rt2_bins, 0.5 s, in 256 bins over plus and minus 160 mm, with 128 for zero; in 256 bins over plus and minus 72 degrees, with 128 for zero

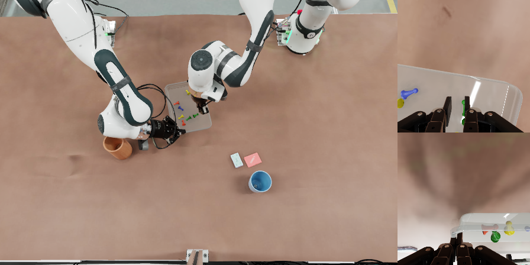R 488 -58 30, -16 73 -66, -98 -21 0, 4. L 382 19 47, -2 -2 -100, 94 35 -2, 22. Camera 866 32 1037, -35 -2 -94, 0 100 -2

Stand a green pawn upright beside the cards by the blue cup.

0 128 128 128 128 128 128 255 128 128 128 128 128 128 191
